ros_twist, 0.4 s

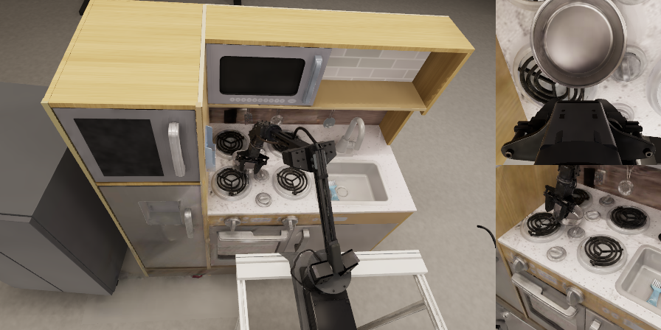R 364 141 141, -23 20 -95, -9 -98 -18, 36. Camera -194 257 940, 58 -11 -81, -9 -99 8

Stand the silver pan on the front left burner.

twist: {linear: {x: -0.014, y: 0.016, z: -0.032}, angular: {x: 0.00, y: 0.03, z: -0.02}}
gripper: {position: 0.036}
